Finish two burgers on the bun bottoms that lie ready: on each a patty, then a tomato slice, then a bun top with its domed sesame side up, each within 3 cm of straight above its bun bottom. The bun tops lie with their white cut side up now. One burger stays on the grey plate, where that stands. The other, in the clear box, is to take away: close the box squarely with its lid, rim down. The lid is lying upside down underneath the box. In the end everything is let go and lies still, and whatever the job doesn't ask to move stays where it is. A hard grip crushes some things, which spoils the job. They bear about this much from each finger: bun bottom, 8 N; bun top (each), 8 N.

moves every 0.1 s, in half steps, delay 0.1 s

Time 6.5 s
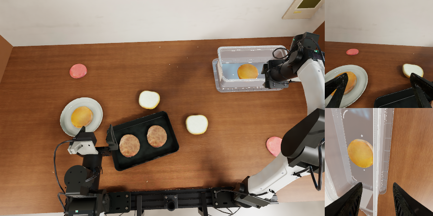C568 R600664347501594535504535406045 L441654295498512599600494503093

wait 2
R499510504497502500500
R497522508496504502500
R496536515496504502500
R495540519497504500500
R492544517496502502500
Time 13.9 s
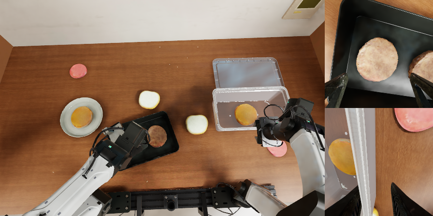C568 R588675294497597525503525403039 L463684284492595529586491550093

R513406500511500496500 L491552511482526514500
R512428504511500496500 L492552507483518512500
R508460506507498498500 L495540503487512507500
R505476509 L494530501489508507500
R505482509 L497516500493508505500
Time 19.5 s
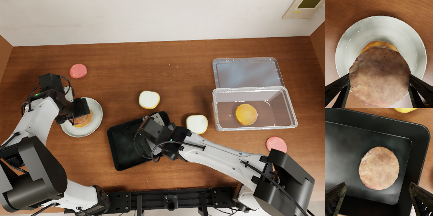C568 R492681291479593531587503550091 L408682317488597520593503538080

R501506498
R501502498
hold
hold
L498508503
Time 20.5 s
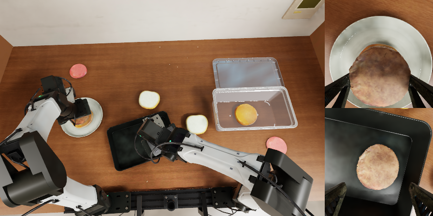C568 R493682290481593531586501550091 L408687318489597521593503538080

L500514497
L500506497
hold
hold
L500502500499500502514
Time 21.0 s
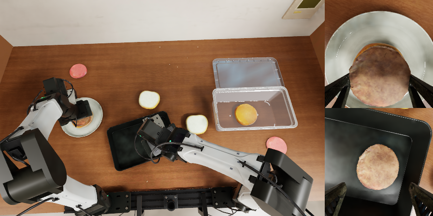C568 R493682290481593531586501550091 L408689318489597521593503537080

L500502500499500502513
L498502499499500502508
hold
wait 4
R496506505500508503500 L498480506506500502500
R493514509501516506500 L497460510512500504500
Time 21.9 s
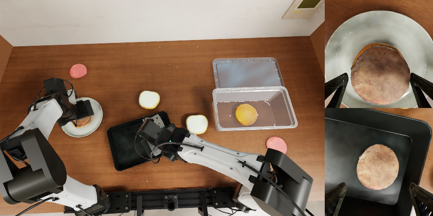C568 R492682290480593531586501550091 L408689318489597520593503537092

R490530515499522504500 L496426512515500507500
R494546518499524502500 L496394515518500506500
R495552519498518499500 L495392516516500505500
R498548519498512496500 L490404525518500506500
R502538517498508496500 L494432521513500506500
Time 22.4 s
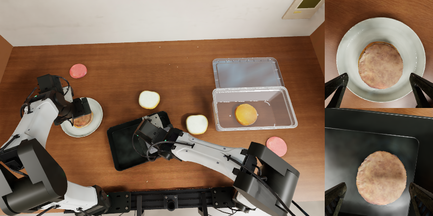C568 R489690293481592533591504542091 L408679318487596524593503537092

R500528516500506497500 L496452515510500503500
R499516512 L496458515510500503500
R501512508 L496458515510500503500
R501508506 L496458515510500503500
R501504506 L496458515512500504500
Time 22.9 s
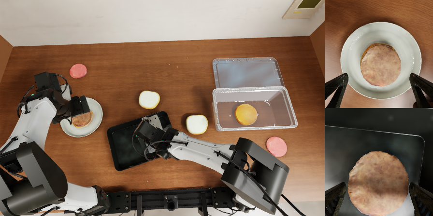C568 R489693294483593534591502541091 L408678318487596524593503537092

R501502506 L496464515510500503500
R501502506 L498478509506500502500
R499502504 L499492504
R501500506
R498498506
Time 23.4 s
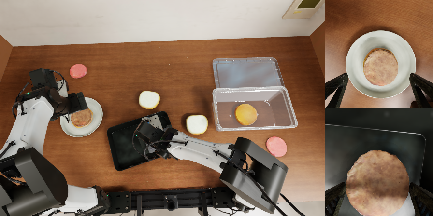C568 R489694294483593533591502541091 L407673320486595528593503538092

R496498505
R496498502
R496496502
R495496503
R495496503
R496496502
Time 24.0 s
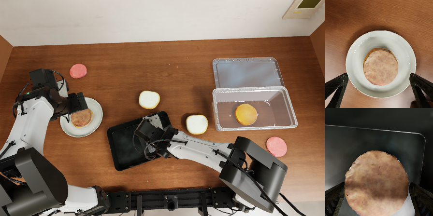C568 R489694294483593533592502540091 L407673320486595528593503538092

hold
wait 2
R500498500500500500495
R500498500500500500495
R500498500500500500494
R500500500500500500494
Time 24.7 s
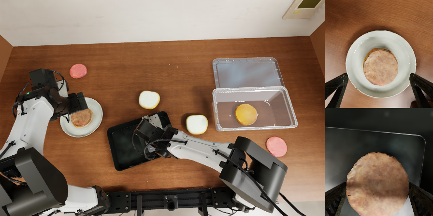C568 R489694294483593533592503540086 L407673320486595528593503538092

R500500500500500500494
R500500500500500500494
R500500500500500500494
R500500500500500500494
R500500500500500500495
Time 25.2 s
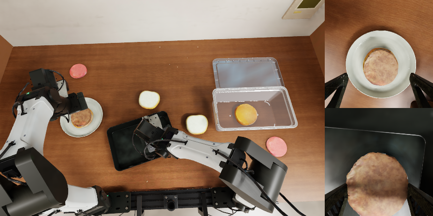C568 R489694294483593533592503540080 L407673320486595528593503538092

R500500500500500500495
R495480503503500505507 L497504520503500500500
R491462505507500511500 L491508541
R493412509507500513500 L479520588507502501500
R494362511509500515500 L472536623509504502500
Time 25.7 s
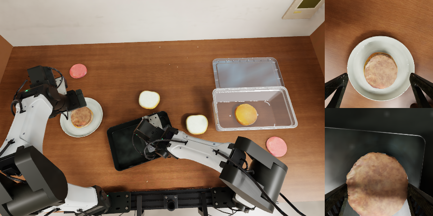C568 R489693294483593533592503540080 L405672324485594530593503538092

R516344518509502515500 L472546649510506500500
R537354524510504513500 L474546655510508500500
R590400528505508507500 L474544655513508500500
R620434531503508502500 L478544651513508500500
R648458532501508498500 L485546623510506497500
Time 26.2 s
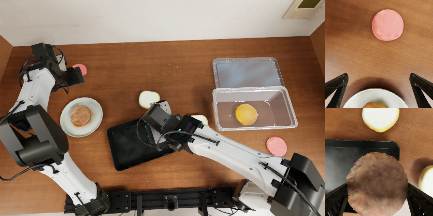C568 R501666301479590538594508532080 L396677359483590541593502536092

R661478522498506493500 L492552598505506497500
R662488518498502493500 L501556557501506496500
R657488517497500495500 L505558532498504496500
R656488516497498495500 L510546513495504496500
R651488515497496495500 L511534511
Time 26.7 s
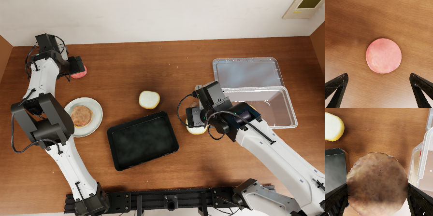C568 R537661310488591540598505517080 L393683371483588544594501534092

R648490515495496496500 L511526509
R644486517495494496500 L512528504
R640476526500492497500 L513534503495504496500
R636474534502492497500 L513534500495504496500
R620488529500492497500 L513530500
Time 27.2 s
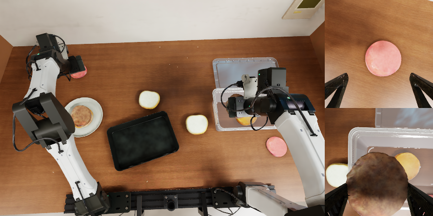C568 R569658315495593537600503506080 L393684372484588544594500534092

R605498525500490497500 L507516501
R566520516500488500500 L504508501
R538536510500488500500 L501506498
R509538505502488501500 L501506498
R497544495498490503500 L500506497
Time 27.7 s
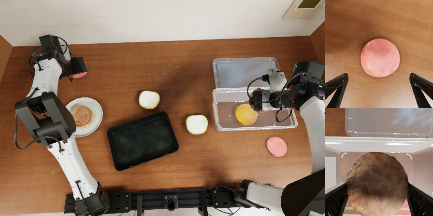C568 R589659320498592538600501505080 L394686373485589544594500533092

R490538487496492505500 L501508496
R489528489496494505500 L501508496
R490518490496496505500 L501506496
R490514490498496503500 L501506496
R490514490498496503500
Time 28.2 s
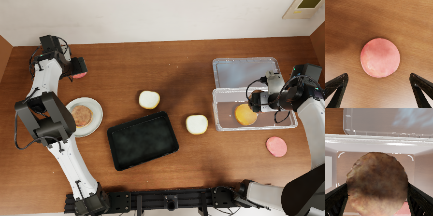C568 R590663320497592538600501507080 L394686372485589543595500533092

R490514490498496503500
R493510492
R495504496
hold
hold
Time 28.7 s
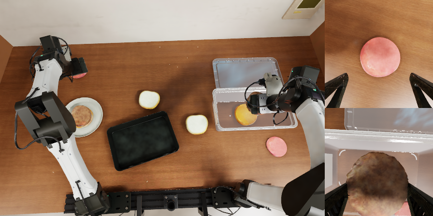C568 R588665319495593536600502508080 L394687372485589543595500533092

hold
hold
R501520498
R501540498
R499578494
R499604494
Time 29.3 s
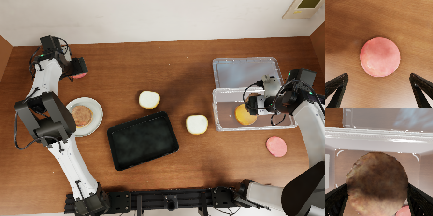C568 R589669320495592539600501509080 L394687372485589543595500533092

R499610489492500504500
R497602485489500504500
R499570492493500502500
R498548493
R498528496
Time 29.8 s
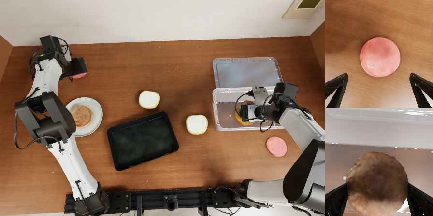C568 R589687319495592538600502509080 L394687372485589543595500533092

R498516496
R500510497
R500510497
R500508497
R500510497
R500508497
R500506497
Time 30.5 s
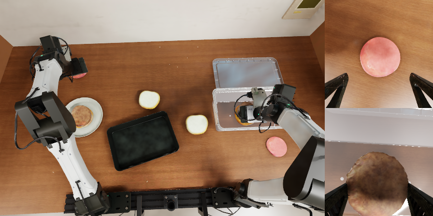C568 R589689319495593537600502509080 L394687372485589543595500533092

hold
R500502500499500502514
R500502500499500502513
R500500500500500500507
hold
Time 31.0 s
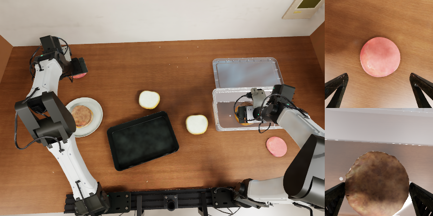C568 R589690319494593536600503509092 L394687372485589543595500533092

R500496500
R500496500
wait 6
R502496501
R500496503
R500496503
hold
hold
R502480507505500497500 L497512513504500501500
R504462511512500494500 L494524523506500502500
R506420512515500494500 L493546528506500502500
R504390511514500496500 L494560531504500501500
R506382515511500496500 L495550526504500501500
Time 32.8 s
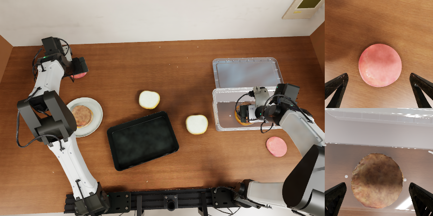C568 R588683318496592540600501509092 L393691376484587547595499533092

R510382526512500494500 L496532525506500502500
R508416519508500496500 L495504522508500503500
R506442515505500497500 L497500513
R504468511 L498500509
R504478511 L498500509
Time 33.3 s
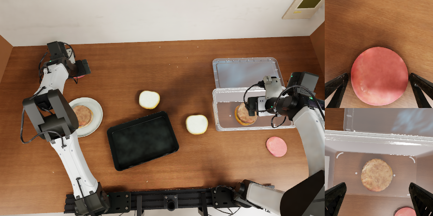C568 R589665319497590544600499509092 L393696378484586549595500533092

R504484511 L498500509
R503486510 L499500507
R504486511 L499500504
R504486511
R504488508
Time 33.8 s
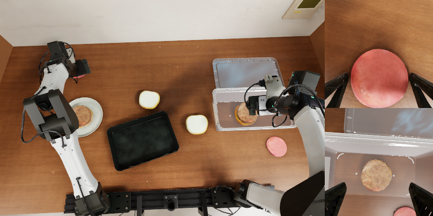C568 R589664320497589545600498509092 L392696379483585549595500533092

R502496504
hold
hold
hold
L500500500500500500495
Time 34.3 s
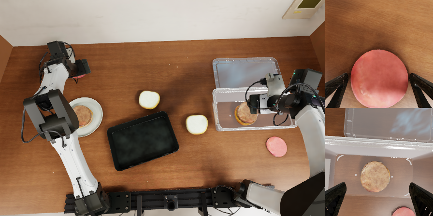C568 R590663321498589545600498509092 L392696379483585549595500533092

L500500500500500500495
L500500500500500500494
L502500501500500500494
L500500500500500500494
L500498500500500500494
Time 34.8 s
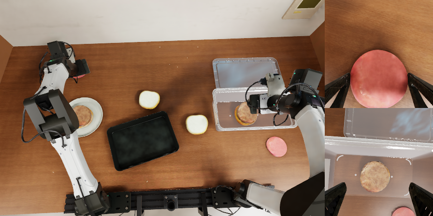C568 R590663321498589545600498508092 L392696379483585549594500533084

L500500500500500500494
L500500500500500500495
L500500500500500500507
R501488498500504503500 L500480503503500500500
R501474496499506504500 L498462506507500501500
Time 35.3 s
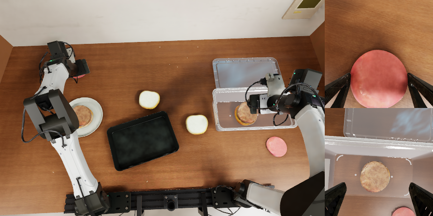C568 R590663321498590545600498508092 L392696379483585549595500533083

R511468486500530510500 L498438506509500502500
R521468476501554518500 L499414504510500503500
R533478462500576526500 L507396465509498502500
R539478457502588527500 L516378431509498502500
R539486454501594528500 L524372389510496503500
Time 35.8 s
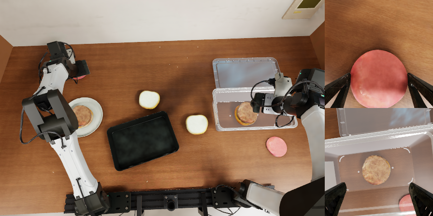C568 R592660316500591541599507485092 L394695375484587547595500533083

R535496449498598532500 L526378370513496503500
R535504446497600533500 L529402350509494502500
R536510442497600533500 L528422341504494501500
R533514439497600533500 L525432339503492500500
R531514438496600535500 L521434341504492501500
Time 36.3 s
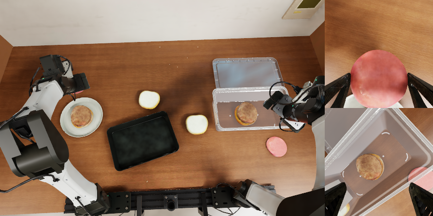C568 R600658308506592538571523433092 L403680347483586547594500533083

R530512440497598533500 L518444361506492502500
R530512442497598533500 L517460376504494501500
R530512442495598532500 L512494407
R529512444495598532500 L508520432
R531510445496598530500 L503530461
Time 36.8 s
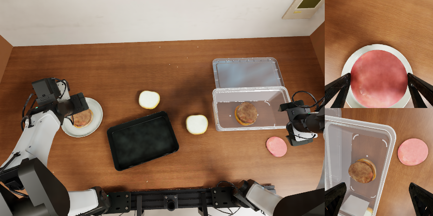C568 R607660296506596528508528404092 L407676322481586547593500537083

R532510449496598530500 L500524477
R531510451496598530500 L497506485
R533510455498598532500 L497502485
R532524456498596532500 L498500483
R531536458498596532500 L497498485
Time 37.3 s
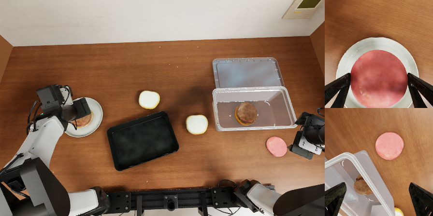C568 R613662286504598521453520414092 L408679321481586547593500537083

R521570463499580527500 L496498486
R514600470500566523500 L496498486
R496614479497542520500 L497494490
R486610486496526518500 L499488494
R483580492499514512500 L500486500
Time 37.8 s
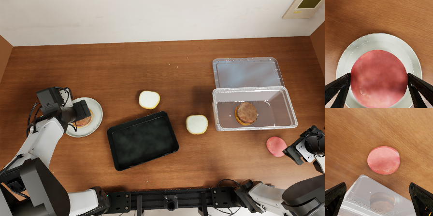C568 R620677282501598520420513442092 L407680319482587547593500537083

R482556494498510509500 L499492502
R485532493498508506500
R485522493498506506500
R486516492499504504500
R486516492
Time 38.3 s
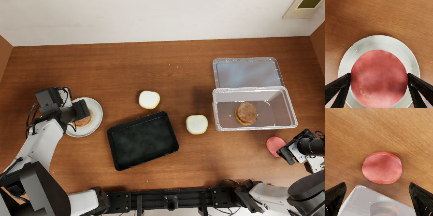C568 R619684282500598520417511445092 L407679319481586548593499537083

R486516492
R485514493
R489508494
R494504498
hold
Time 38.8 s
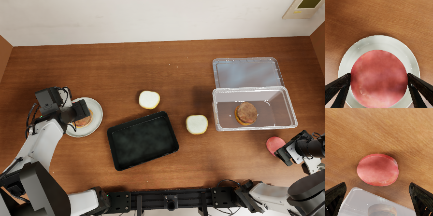C568 R618686281498598519417509446092 L407679319481586548593499537083

hold
hold
hold
L500518500
L500536500
L501546496
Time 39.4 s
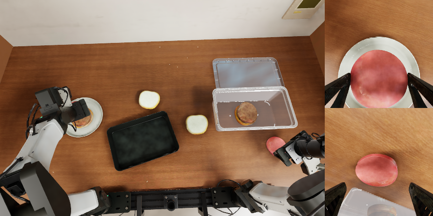C568 R617687281498598519416509446092 L407679321480584551593499537083

L503552490492498497500
L502538491492498497500
L502524494
L501516496
L500514497
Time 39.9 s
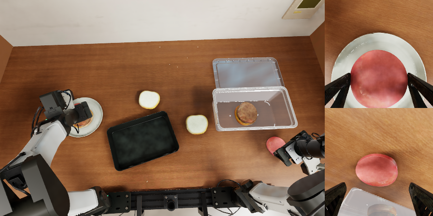C568 R617686281498598519416509446092 L407684320481585550593499537083

L501514496
L501514496
L500512497
L500508497
L501504498
hold
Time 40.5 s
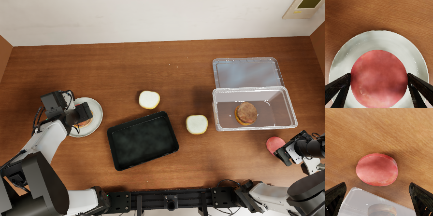C568 R617686281498598519416509446092 L407685319481586548593499537083

L500500500500500500514
L500500500500500500510
L500500500499500502506
hold
hold
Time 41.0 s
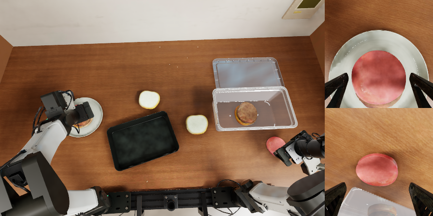C568 R617686281498598519416509446092 L407685319481586548593499537092

hold
R501512506499500502500 L499480504506500502500
R501526511498500503500 L497460508512500504500
R499544512494500508500 L497426510515500507500
R493562509490500515500 L497394510517500508500
R488556506490500515500 L496398512515500507500
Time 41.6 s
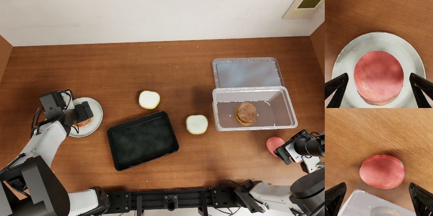C568 R619691283498598519416508446092 L408681318481585549593499538092

R489544504493502512500 L490406523517500508500
R492526504494502508500 L492434519513500506500
R492518501495500506500 L494454513509500505500
R493514499496500505500 L496460512508500503500
R496512499 L496460515509500505500
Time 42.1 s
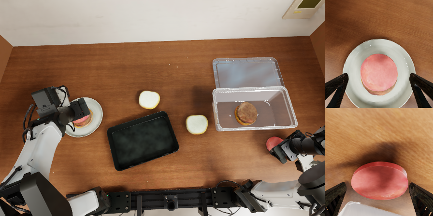C568 R618695283494598517416505446092 L407674319480584551593499538092

R496512499 L495460516510500503500
R496512499496500505500 L493460515509500505500
R496508499 L496466512509500505500
R499504502 L498480506506502502500
L499494502
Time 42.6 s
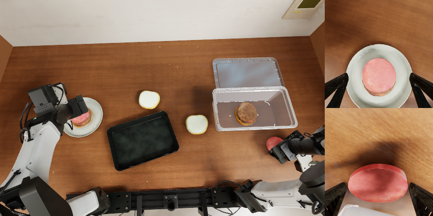C568 R617696283493598516416503446092 L407670321479581554593499538092

hold
hold
R499502502499500502495
R499502502500500500495
R502500501500500500494
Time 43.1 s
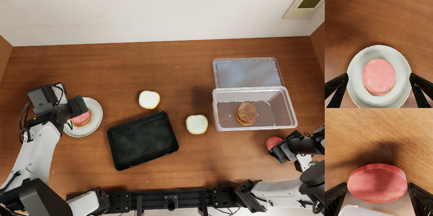C568 R617696283492599515416502446089 L407669321478581555593499538092

R502500501501500498494
R503500502501500498494
R503500502501500498494
R503500500501500498494
R503500500501500498495
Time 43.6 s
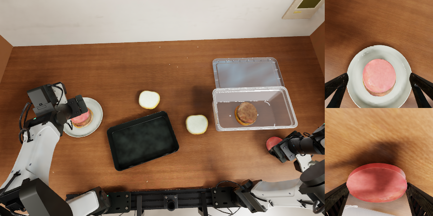C568 R617696283492599515416501447082 L406669321478581555593499537092

R503500500501500498495
R508484503505500494507
R512466507510500487500
R515420510514500483500
R514376508515500481500
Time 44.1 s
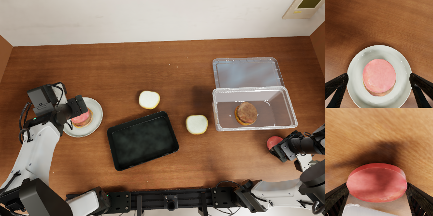C568 R618695284494598517416504447081 L406669321478581555593500537092

R513342510511498483500
R519328515511498483500
R502346527507486488500
R487366536506474492500
R461402559502452494500
